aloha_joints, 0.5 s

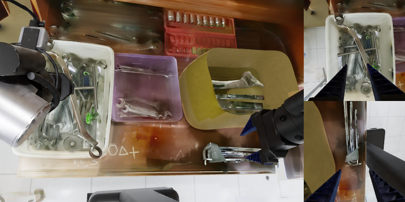R joints -74 -82 75 -139 -90 76 79, 178 -208 151, -19 -4 -98, -98 6 19, 63. L joints -4 56 8 -136 55 93 56, 332 298 163, 42 -10 -90, -5 -100 8, 45. Camera 145 202 717, 26 -24 -94, -4 -97 24
[-0.067, 0.974, 0.135, -2.373, 0.961, 1.617, 0.977, 0.44, -1.288, -1.425, 1.312, -2.434, -1.578, 1.318, 1.379, 0.61]

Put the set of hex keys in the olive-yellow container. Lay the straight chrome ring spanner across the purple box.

[-0.219, 1.037, -0.098, -2.393, 0.894, 1.691, 0.653, 0.43, -1.149, -1.339, 1.442, -2.465, -1.233, 1.242, 1.519, 0.61]
